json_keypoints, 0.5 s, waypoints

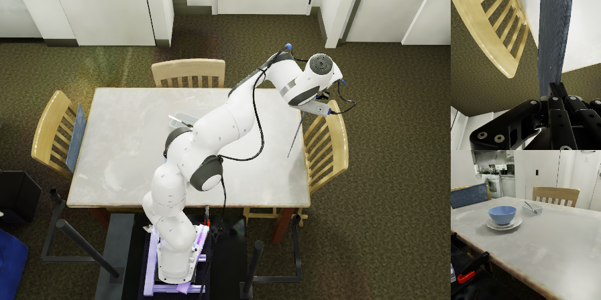R 463 -519 530, 42 -14 -90, 35 94 2, 2. Camera -462 -212 1563, 54 1 -84, 4 -100 1
{"arm": {"points": [412.3, -502.3, 637.5, 458.7, -529.6, 529.6, 466.5, -508.7, 530.0]}}

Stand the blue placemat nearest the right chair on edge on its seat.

{"arm": {"points": [462.4, -547.2, 617.7, 504.7, -580.3, 509.9, 504.3, -560.8, 505.6]}}
